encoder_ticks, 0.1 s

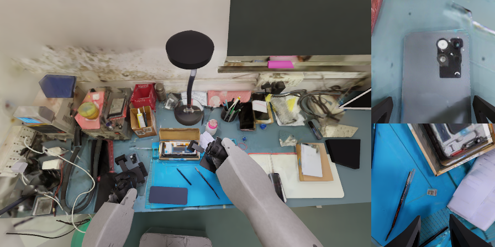R joints -30 -26 49 71 26 -52 63, 591 -141 97, 3 7 -100, 90 -43 0, 32. L joints -2 3 -10 -78 41 30 -45, 538 213 18, 46 26 -85, 50 -87 0, 89. Torso joints -116. Base. Head 0 63. Camera 456 -53 760, 43 3 -90, 6 -100 0
1708,1753,2604,2855,2347,1456,2765,32,2029,2077,1934,1162,2509,2393,1534,89,-116,0,0,2048,2048,2760

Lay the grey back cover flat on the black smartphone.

1708,1753,2604,2855,2347,1456,2765,32,2029,2065,1943,1170,2497,2393,1543,90,-116,0,0,2048,2048,2760
